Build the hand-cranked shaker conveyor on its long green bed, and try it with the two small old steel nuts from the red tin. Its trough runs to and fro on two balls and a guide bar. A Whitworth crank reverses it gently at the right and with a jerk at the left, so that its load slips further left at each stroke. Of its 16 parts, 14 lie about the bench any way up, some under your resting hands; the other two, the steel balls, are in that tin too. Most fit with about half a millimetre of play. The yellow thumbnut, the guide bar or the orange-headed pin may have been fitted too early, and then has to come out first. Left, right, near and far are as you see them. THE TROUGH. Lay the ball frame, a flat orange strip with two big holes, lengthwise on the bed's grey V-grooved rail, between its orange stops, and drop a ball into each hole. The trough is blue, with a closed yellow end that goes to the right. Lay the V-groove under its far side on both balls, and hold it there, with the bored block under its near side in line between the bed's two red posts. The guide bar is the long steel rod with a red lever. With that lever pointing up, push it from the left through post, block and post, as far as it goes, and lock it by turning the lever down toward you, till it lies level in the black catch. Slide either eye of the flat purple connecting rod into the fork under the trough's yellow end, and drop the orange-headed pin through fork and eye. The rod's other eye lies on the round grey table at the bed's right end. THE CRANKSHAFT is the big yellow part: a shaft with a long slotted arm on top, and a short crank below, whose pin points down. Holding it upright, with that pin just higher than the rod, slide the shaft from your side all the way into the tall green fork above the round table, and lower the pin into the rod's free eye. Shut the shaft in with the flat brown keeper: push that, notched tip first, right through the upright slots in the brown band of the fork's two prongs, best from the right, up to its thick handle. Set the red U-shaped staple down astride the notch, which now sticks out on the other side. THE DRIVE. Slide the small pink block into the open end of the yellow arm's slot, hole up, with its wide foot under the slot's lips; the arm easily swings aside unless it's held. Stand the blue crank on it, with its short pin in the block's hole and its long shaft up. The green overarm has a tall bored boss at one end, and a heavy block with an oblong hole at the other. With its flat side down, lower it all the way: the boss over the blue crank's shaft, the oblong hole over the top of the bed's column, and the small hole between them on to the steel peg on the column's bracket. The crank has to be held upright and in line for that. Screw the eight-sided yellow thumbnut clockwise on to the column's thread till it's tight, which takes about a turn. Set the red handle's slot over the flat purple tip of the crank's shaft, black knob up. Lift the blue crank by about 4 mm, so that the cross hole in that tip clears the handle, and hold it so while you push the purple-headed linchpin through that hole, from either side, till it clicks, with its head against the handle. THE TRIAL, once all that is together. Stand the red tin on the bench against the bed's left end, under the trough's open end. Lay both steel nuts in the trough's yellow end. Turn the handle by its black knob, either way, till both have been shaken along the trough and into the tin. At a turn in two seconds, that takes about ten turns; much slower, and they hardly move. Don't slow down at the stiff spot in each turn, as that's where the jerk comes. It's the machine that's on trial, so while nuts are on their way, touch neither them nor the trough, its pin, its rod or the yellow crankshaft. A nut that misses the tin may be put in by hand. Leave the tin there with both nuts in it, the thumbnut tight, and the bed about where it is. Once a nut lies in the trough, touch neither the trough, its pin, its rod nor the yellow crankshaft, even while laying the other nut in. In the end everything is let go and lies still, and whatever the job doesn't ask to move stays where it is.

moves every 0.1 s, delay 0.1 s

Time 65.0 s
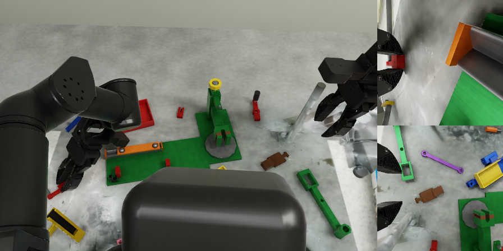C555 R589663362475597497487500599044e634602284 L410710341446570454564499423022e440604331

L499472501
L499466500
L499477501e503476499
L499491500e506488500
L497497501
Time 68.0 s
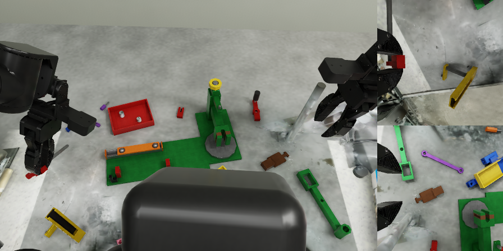C555 R589663362475597497487500599044e634602284 L404680339473588460470453417022e401570301

L500502500499513486490
L499501500499514487490
L497501500499514488490
L497501500499514488490e485522488
L497502500500514488490e486524489
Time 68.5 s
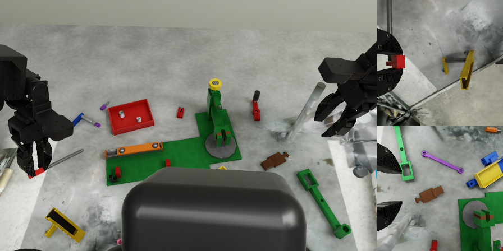C555 R589663362475597497487500599044e634602284 L403680339483591463440461430022e391579294

L498504500500514487490
L497504500501515488490
L496505500501515489490
L496507499501515489490
L496508499501515489490
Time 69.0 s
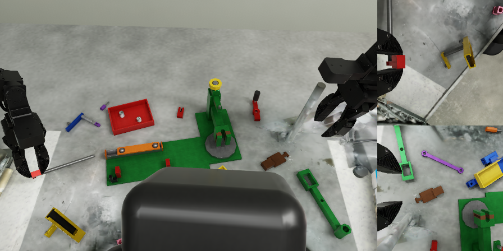C555 R589663362475597497487500599044e634602284 L402682338492594467418475448022e388586292

L497512499501514489490
L497514499501514489490
L502517500502514490490
L505517501502511492490
L507514501501509494490
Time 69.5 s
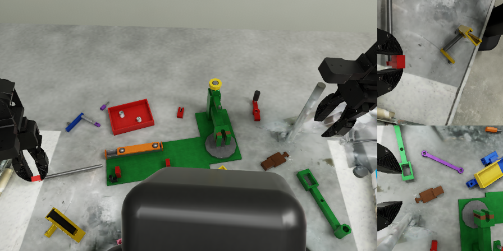C555 R589663362475597497487500599044e634602284 L402689338502596470405493471022e389591297

L504509501500505496490
L505507501500503498490
L505506501
L507506500500502498490
L507506500500502498490
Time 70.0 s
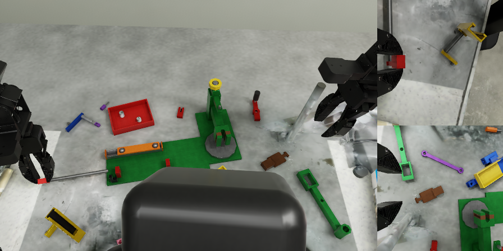C555 R589663362475597497487500599044e634602284 L404694339504596471402498478022e391595299

L506505500500502498490
L506505501
L504503500
L502502500
hold
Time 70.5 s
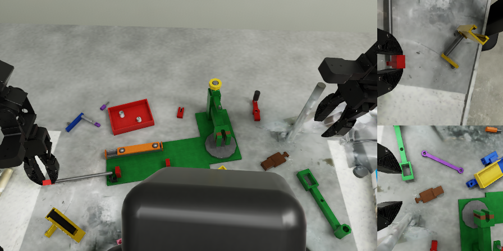C555 R589663362475597497487500599044e634602285 L406696339505596471402499480022e391596300

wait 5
R484504497497496503500e496503507
R443514489492486511500e487511524
R398522476486477521500e474522540
R377520463483474528500e465531546
R388511459483477528500e464533539
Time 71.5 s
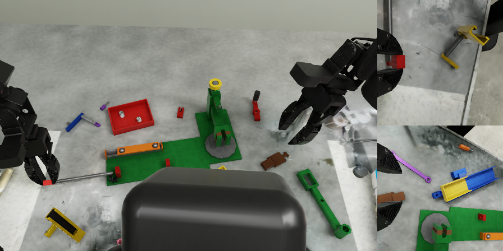C555 R560668356458588477464507593044e628607294 L406696339506596471402500480022e391596300

R426505469488485519500e473525524
R469502487495495508500e488512509
R494500499
hold
hold
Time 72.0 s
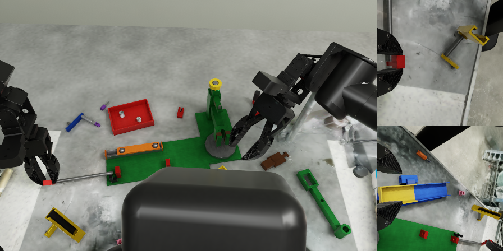C555 R534669346445572458446508584044e619616304 L406696339506596471402500480022e391596300

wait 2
R495510499499499501500e497506502
R482532495498497505500e487520506
R466558486495496510500e477538507
R458573474492496512500e470548505
R461569468492496511500e470547501
